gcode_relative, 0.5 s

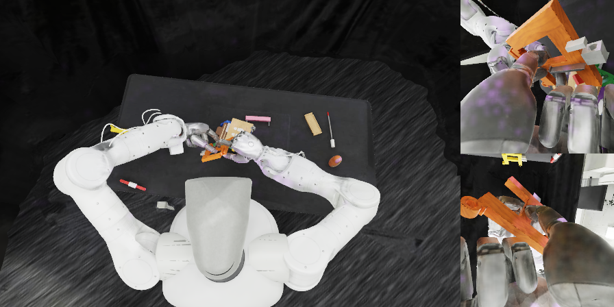R 387 27 238, 16 82 -55, -65 -33 -68, 10, tips -39 -86 194, -40 -102 194, -24 -78 98, -3 -82 92, 18 -87 80. L 389 41 235, -54 -63 -56, 77 -10 -64, 27, tips -45 75 197, -44 109 196, -25 75 101, -5 78 96, 15 80 86. Camera 42 -27 1288, 30 1 -96, 2 -100 -1

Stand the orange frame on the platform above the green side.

T1 G91 G1 X0.0 Y0.0 Z0.0 A0.0 B0.0 C0.0 S0.0
T2 G91 G1 X0.0 Y4.5 Z1.0 A0.0 B0.0 C0.0 S38.5
T2 M100 (thumb) -1.8 -3.8 1.3
T2 M100 (index) -1.6 4.9 1.5
